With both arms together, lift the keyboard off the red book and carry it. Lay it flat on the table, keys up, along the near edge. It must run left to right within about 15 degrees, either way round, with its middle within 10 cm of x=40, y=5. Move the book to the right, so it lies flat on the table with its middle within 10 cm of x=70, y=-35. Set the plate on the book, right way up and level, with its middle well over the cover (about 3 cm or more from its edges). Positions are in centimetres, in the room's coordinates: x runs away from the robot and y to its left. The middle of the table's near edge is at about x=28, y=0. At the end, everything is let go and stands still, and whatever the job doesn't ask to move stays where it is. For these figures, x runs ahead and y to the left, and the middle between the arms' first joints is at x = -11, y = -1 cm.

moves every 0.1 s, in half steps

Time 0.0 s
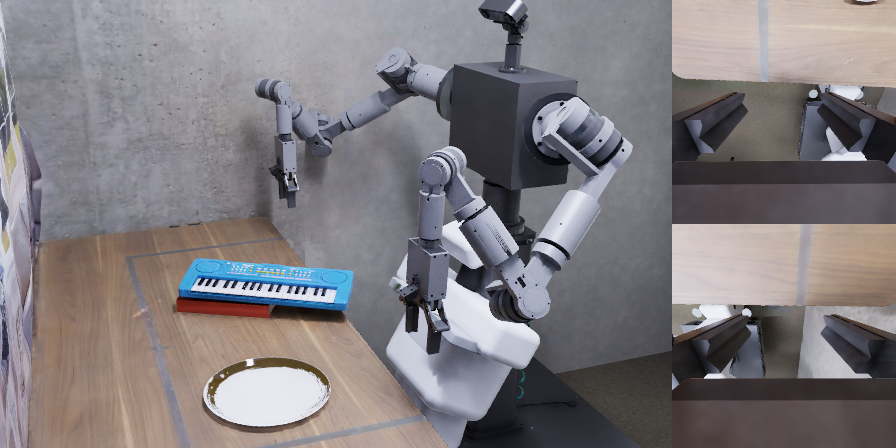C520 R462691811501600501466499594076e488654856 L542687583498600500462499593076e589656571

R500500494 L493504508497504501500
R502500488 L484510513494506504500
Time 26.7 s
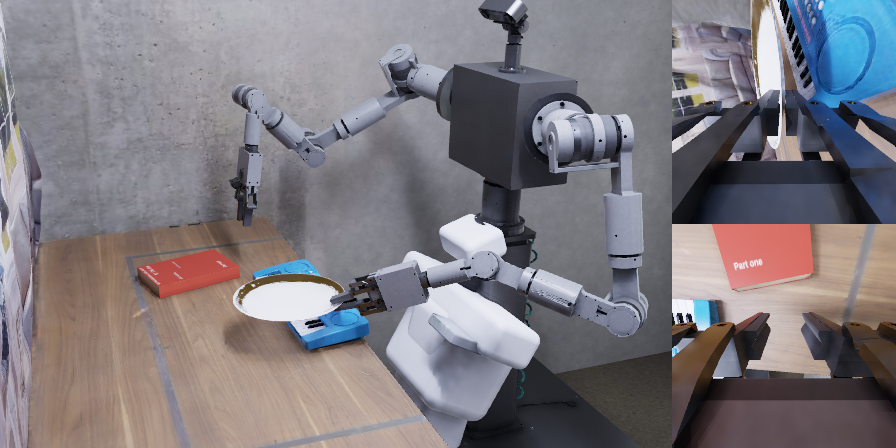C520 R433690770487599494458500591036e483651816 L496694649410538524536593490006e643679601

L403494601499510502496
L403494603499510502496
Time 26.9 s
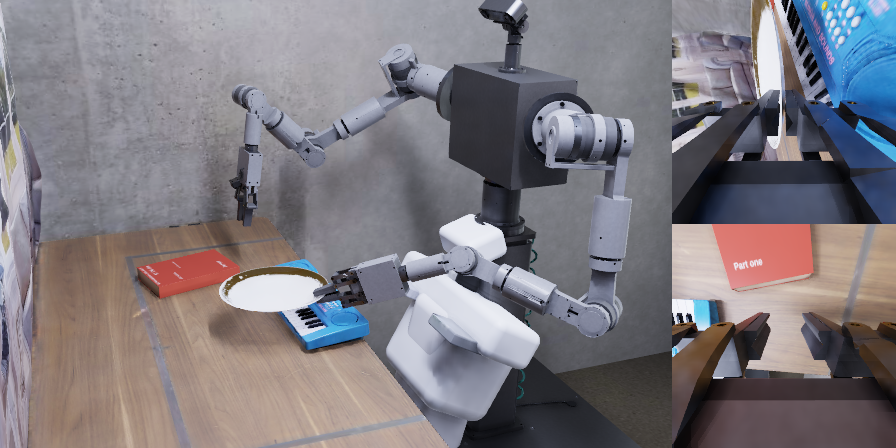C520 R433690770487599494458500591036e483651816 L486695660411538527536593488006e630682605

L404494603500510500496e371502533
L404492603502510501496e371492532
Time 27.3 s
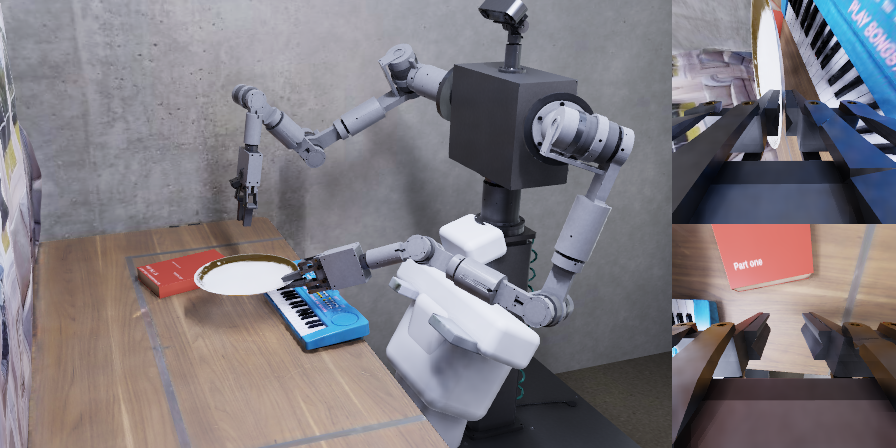C520 R433690770487599494458500591036e483651816 L466695681414539533536592485006e604680613

L403492603499510502496
L406492606500510500496
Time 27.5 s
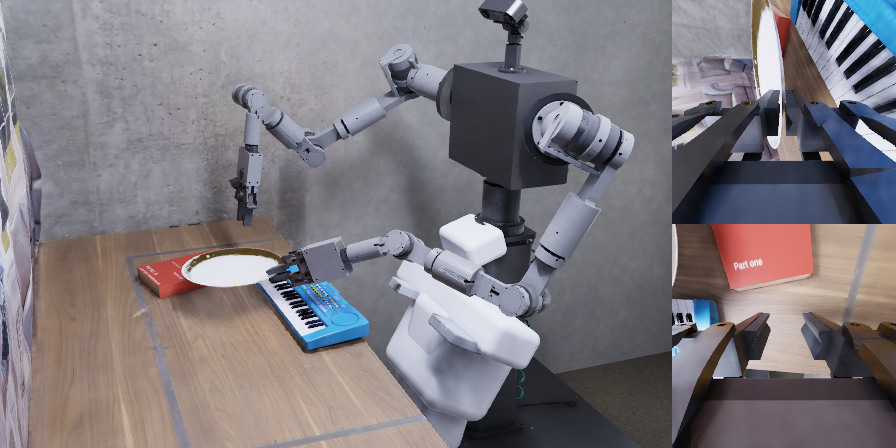C520 R433690770487599494458500591036e483651816 L456696692415539536536592484006e593677619

L406492606502512501496e383446545
L404490605502512501496e383434545
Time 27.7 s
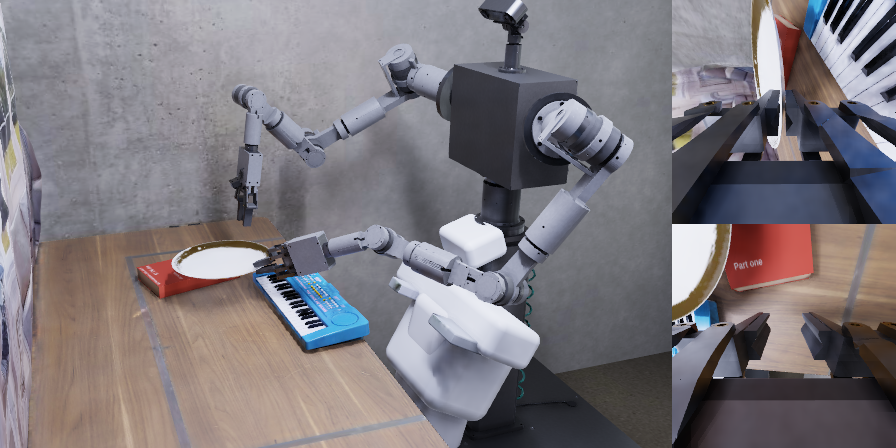C520 R433690770487599494458500591036e483651816 L446696703417539540536592483006e581671624

L407492596497510501496
L414488596499510502496
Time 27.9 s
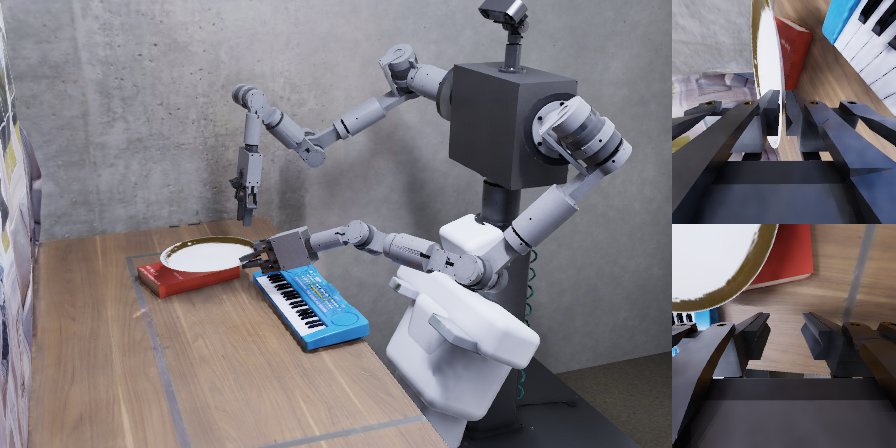C520 R433690770487599494458500591036e483651816 L437696712419540543535592481006e571664631

L431490579500508500496
L444490565502508501496e438432554
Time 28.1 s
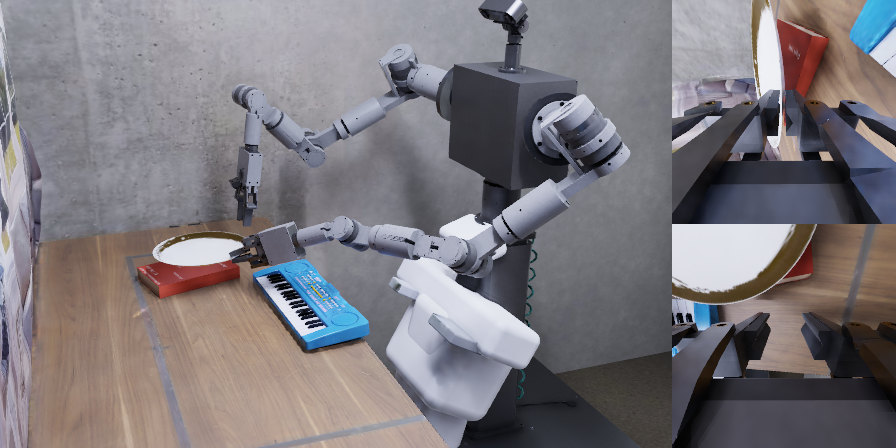C520 R433690770487599494458500591036e483651816 L430696720420540545535592481006e564657638

L463492544e457448535
L476492525
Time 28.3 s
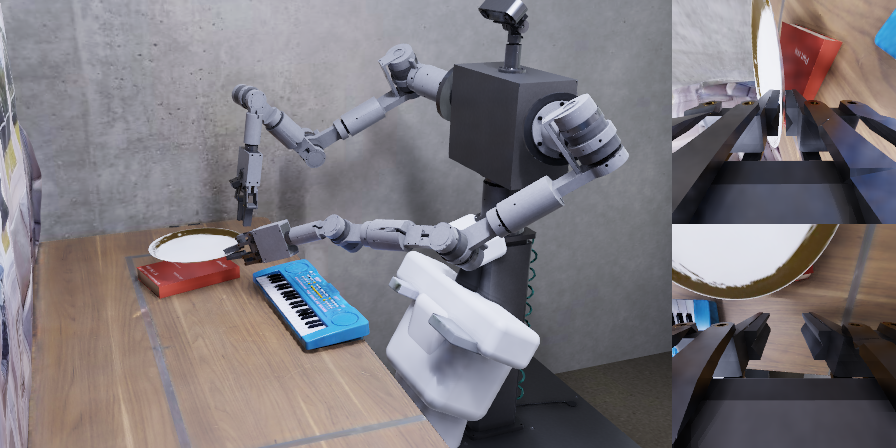C520 R433690770487599494458500591036e483651816 L427695724421539546534592481006e560653642

L489496513
L498496506
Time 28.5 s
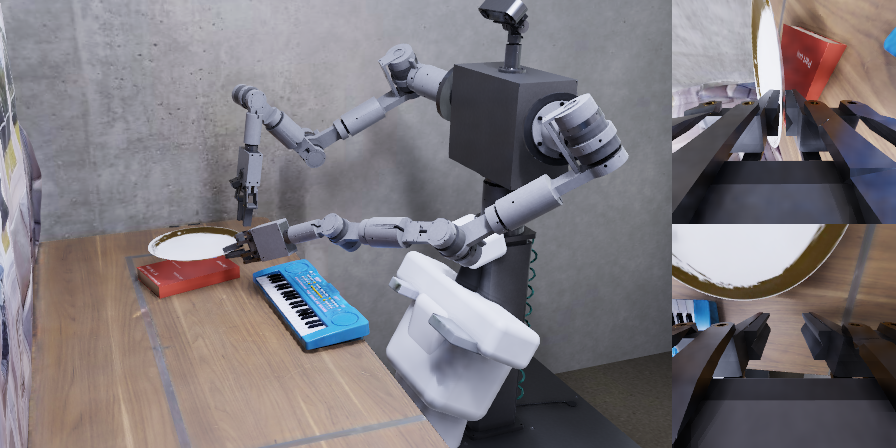C520 R433690770487599494458500591036e483651816 L426695725421539547534592480006e560651643

hold
hold
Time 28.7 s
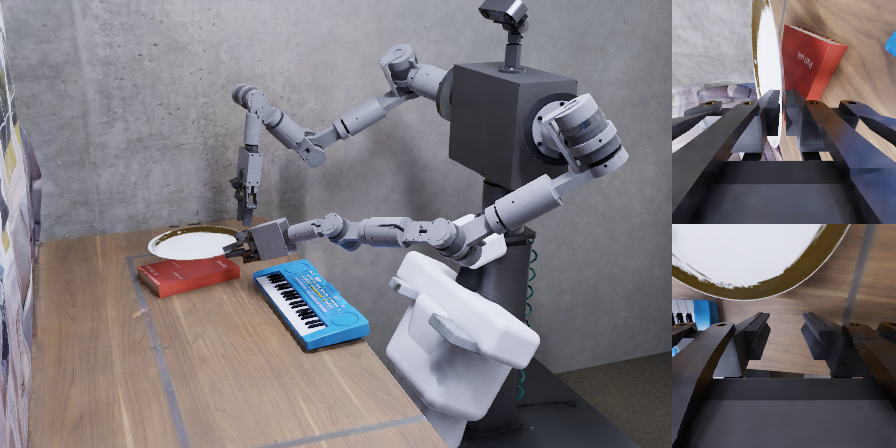C520 R433690770487599494458500591036e483651816 L426695726421539547534592480006e559651644

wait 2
L493508502496500494496
L485516501493500489496
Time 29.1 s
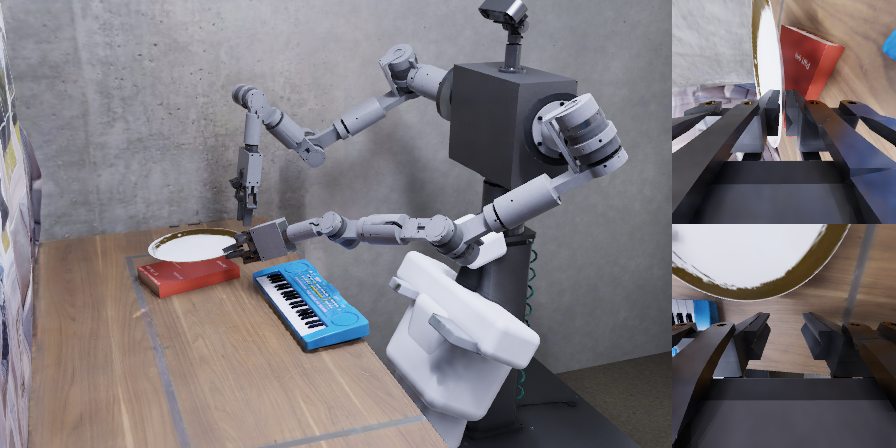C520 R433690770487599494458500591036e483651816 L425696726422542546537591479006e558648644

L485522501495500492496
L489528500
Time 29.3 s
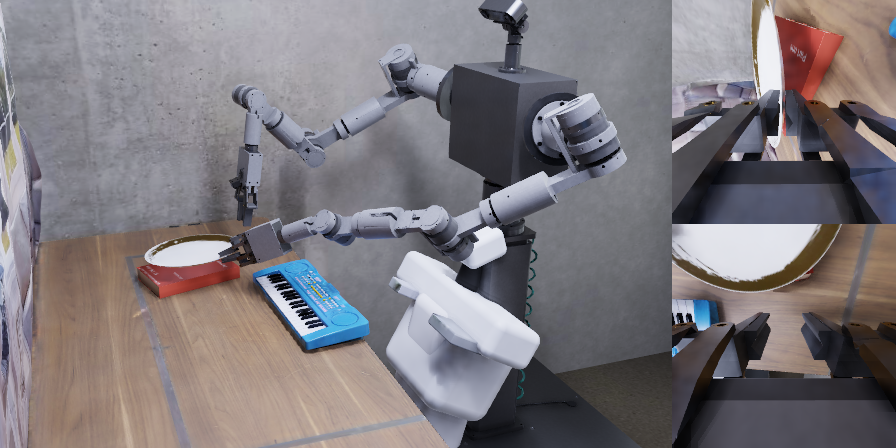C520 R433690770487599494458500591036e483651816 L423699725423545545539589477006e556645647

L497524503
L501518503e496488511
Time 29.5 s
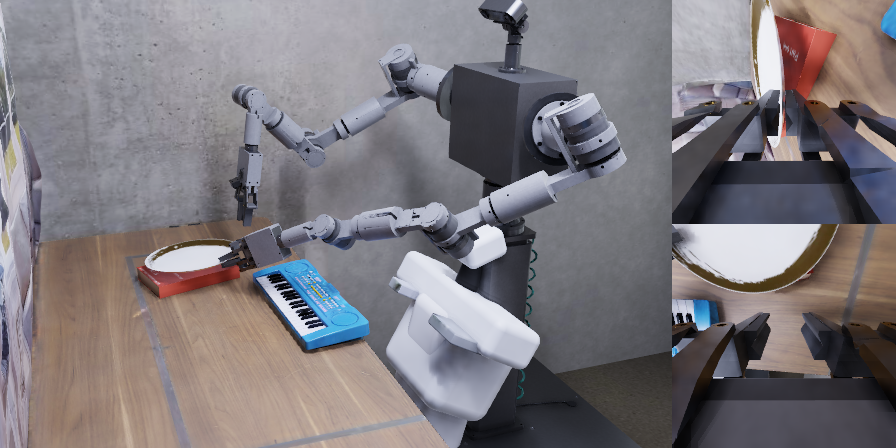C520 R433690770487599494458500591036e483651816 L424702725423545545540589478006e556644649

L501512503500502500534e494490504
L500506500496502500534
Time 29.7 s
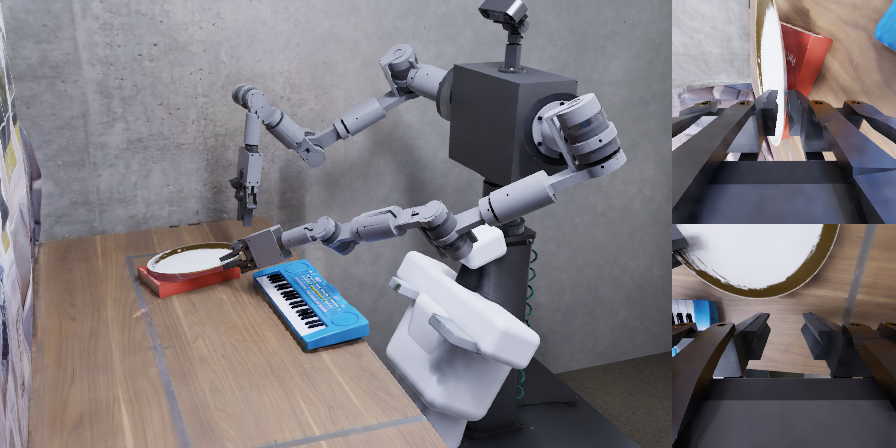C520 R433690770487599494458500591036e483651816 L424703725423546545539589477020e555643649

L501506498501498498529
L501508496500500500509
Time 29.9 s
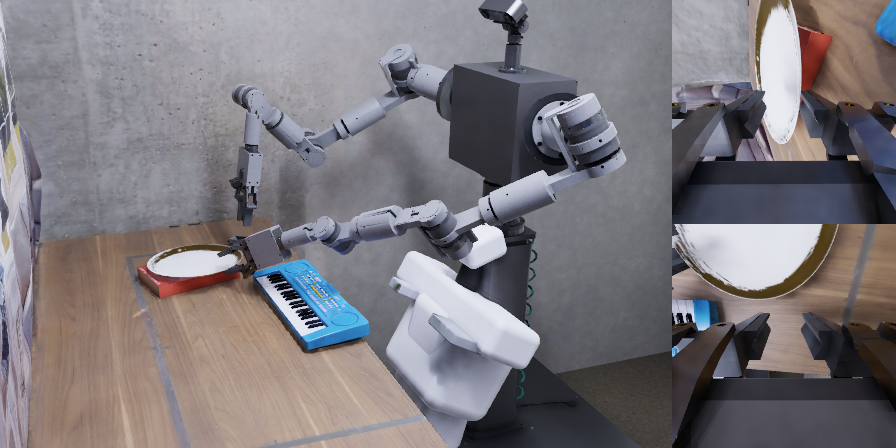C520 R433690770487599494458500591036e483651816 L424703725423546545539589477038e555643650

L503508499
L503508499
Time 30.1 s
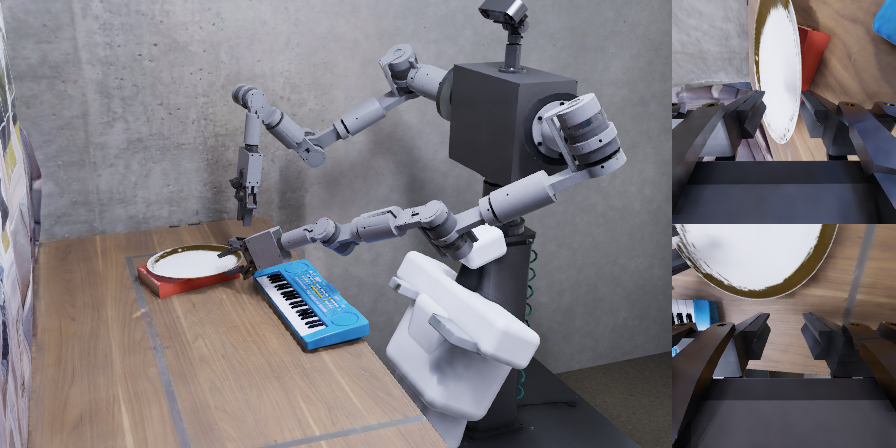C520 R433690770487599494458500591036e483651816 L424704725423546545539589477039e555643650

L502504501
hold
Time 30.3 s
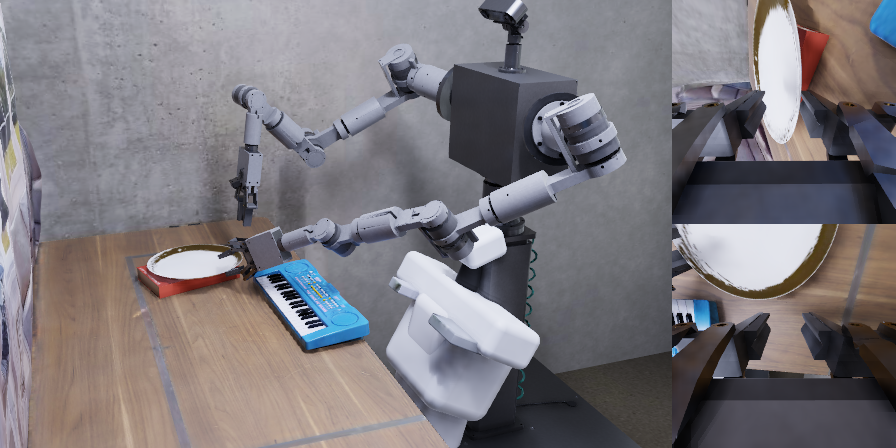C520 R433690770487599494458500591036e483651816 L424704725423546545539589477039e556644650

hold
hold
hold
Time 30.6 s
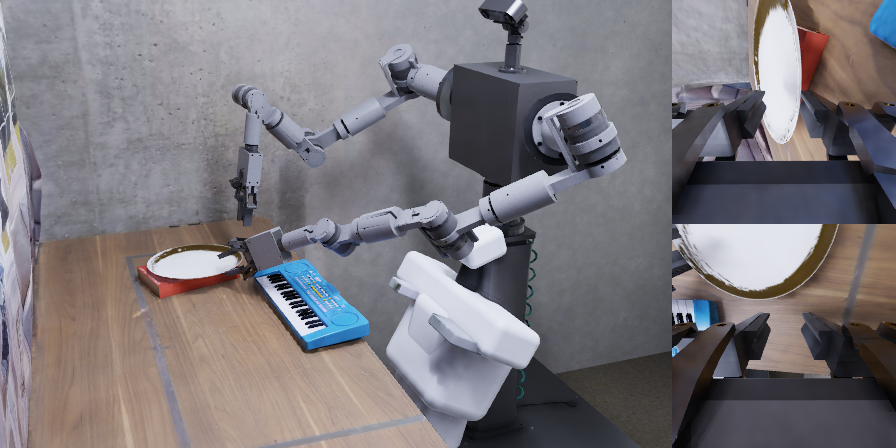C520 R433690770487599494458500591036e483651816 L424704725423546545539589477039e556644650

L508494495
L517486489
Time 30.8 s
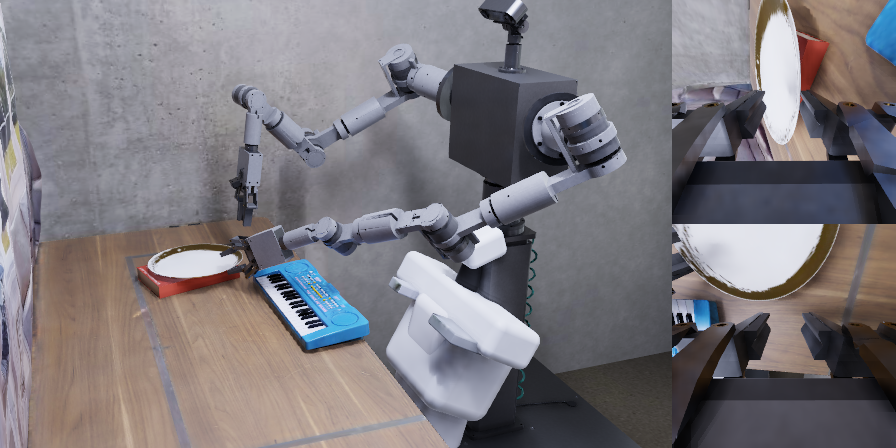C520 R433690770487599494458500591036e483651816 L425703726424545546539589477039e556645646

L525478477
L535472474
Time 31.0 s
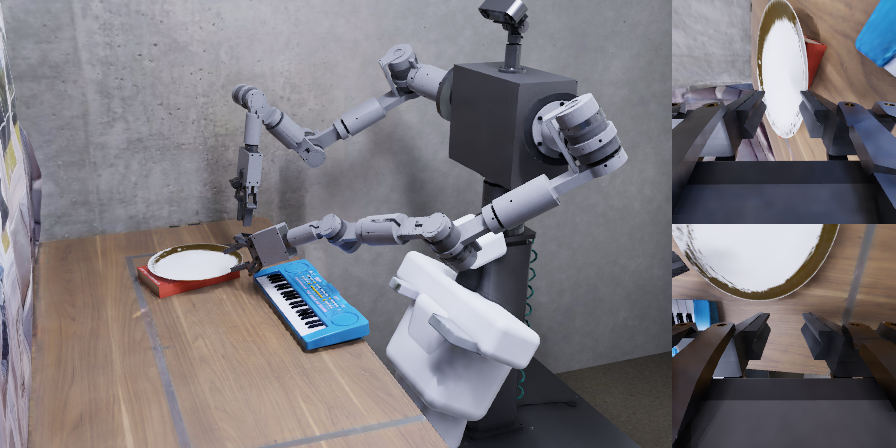C520 R433690770487599494458500591036e483651816 L429700724424545546539589477039e557648639

L530452475
L525432479e485486426
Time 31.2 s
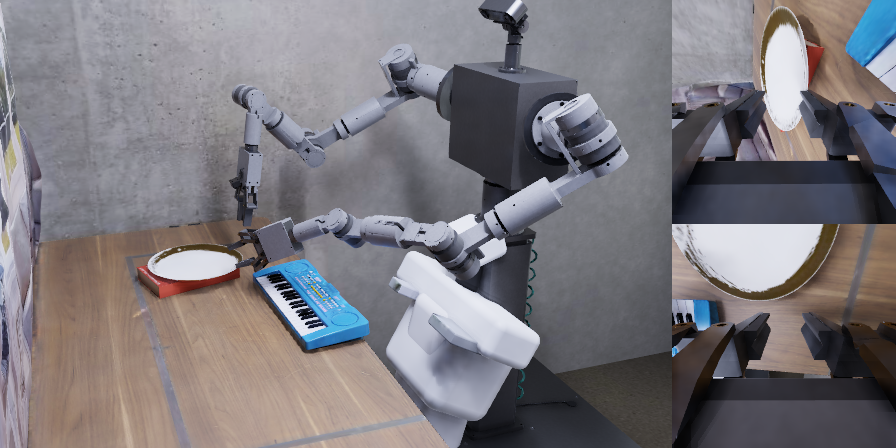C520 R433690770487599494458500591036e483651816 L432694721424546546539589477039e556649631

L521422482e478472432
L520422482
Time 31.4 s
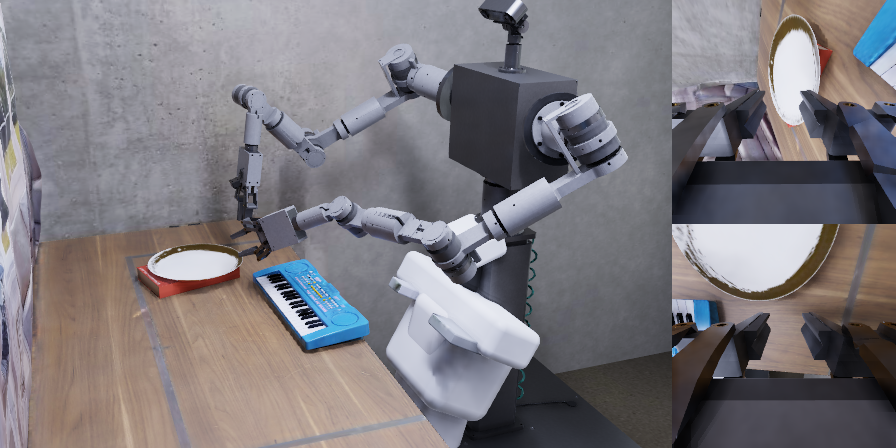C520 R433690770487599494458500591036e483651816 L434686720424546546539589477039e554647625

L514444486
L508464490
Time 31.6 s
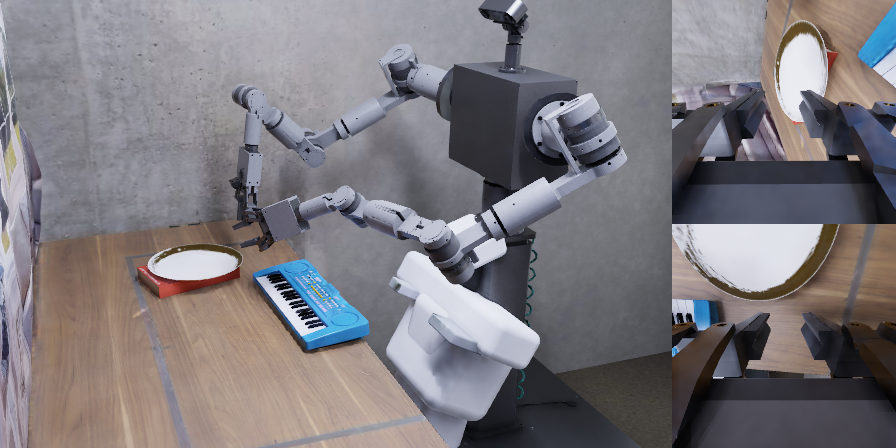C520 R433690770487599494458500591036e483651816 L436681719424545546539589477039e553645622

L504484495
L500496500
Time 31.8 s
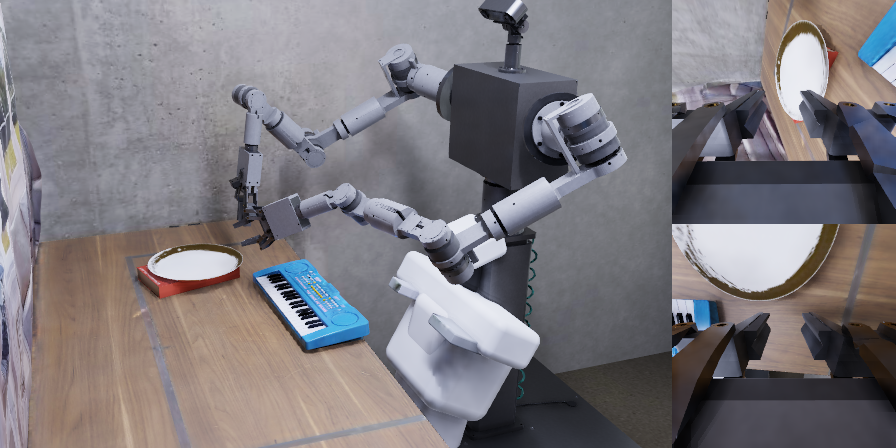C520 R433690770487599494458500591036e483651816 L436680718423546546539589477039e553645621

hold
hold
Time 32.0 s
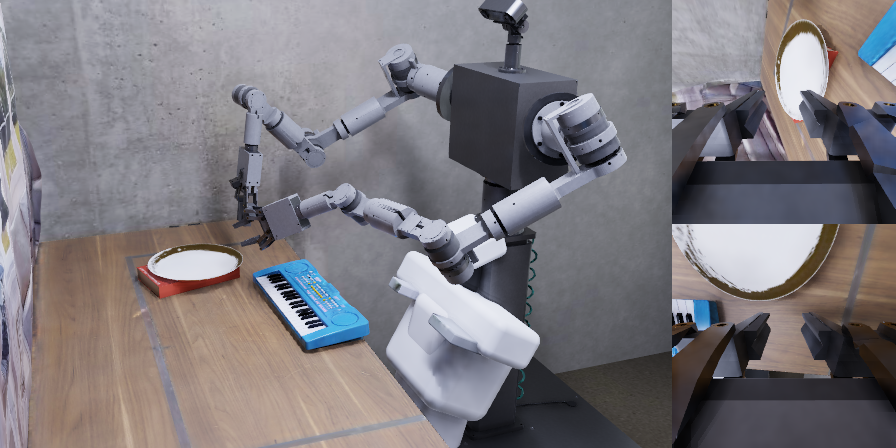C520 R433690770487599494458500591036e483651816 L436680718423546545539589477039e553645621

hold
hold
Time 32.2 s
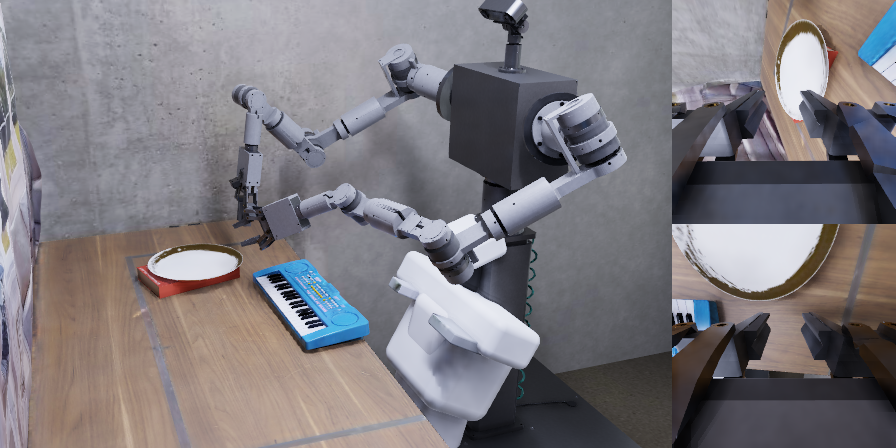C520 R433690770487599494458500591036e483651816 L436680718423546545539589477039e553645621

hold
hold
